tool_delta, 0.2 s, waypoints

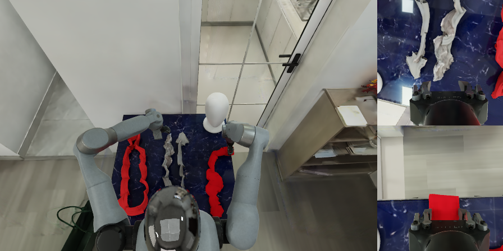R 278 1307 641, 9 100 -1, -1 0 -100, 56. L -162 1180 698, 9 96 27, -97 14 -20, 65. Camera 1344, 0 84 55, 100 0 0

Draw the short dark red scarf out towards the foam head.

R476476498506503468459 L500500500500500501501
